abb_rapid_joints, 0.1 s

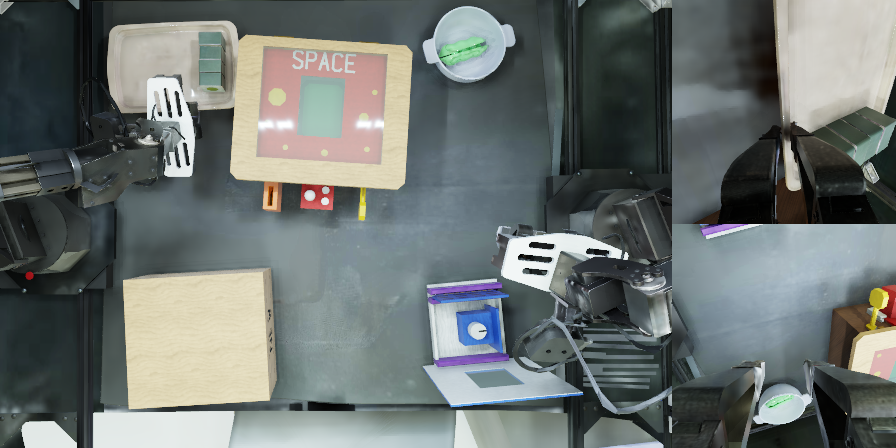R joints 20 -30 29 -18 85 -59, -10 -237 246, 26 19 -95, 13 97 23, 28. L joints 22 -1 49 -134 -40 -14, 206 230 57, 50 -2 -86, 86 1 50, 4. Camera -10 6 886, 3 -2 -100, -1 -100 2
T_ROB_R: MoveAbsJ [19.6,-29.9,29.4,-17.9,84.8,-59.0], vmax, fine, tool0;
T_ROB_R: g_MoveTo 27.7;
T_ROB_L: MoveAbsJ [22.1,-1.3,49.0,-134.0,-40.3,-13.9], vmax, fine, tool0;
T_ROB_L: g_MoveTo 4.0;

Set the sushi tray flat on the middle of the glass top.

T_ROB_L: MoveAbsJ [22.0,-2.1,49.9,-133.5,-40.5,-14.3], vmax, fine, tool0;
T_ROB_L: g_MoveTo 0.0;
